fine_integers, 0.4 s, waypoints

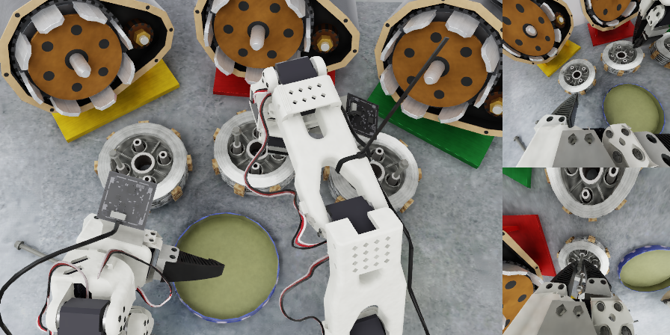R 238 -37 60, 9 2 -100, -99 13 -9, 5. L 143 105 94, 77 -4 -64, -20 -96 -17, 113. Camera -23 -2 567, 42 -1 -91, 2 -100 1
23779,-3687,6026,-20233,22939,-752,505,14303,10508,9374,-27550,3930,-12984,11280

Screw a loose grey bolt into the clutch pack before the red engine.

23737,-3307,5076,-15929,25972,-539,0,14303,10508,9374,-27550,3930,-12984,11280
